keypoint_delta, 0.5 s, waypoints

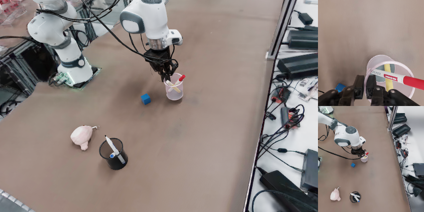R -40 635 736, 5 100 1, 86 -4 -51, 3. Camera 751, -8 74 67, 99 11 0

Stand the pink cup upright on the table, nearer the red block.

R487504620503499489495499493
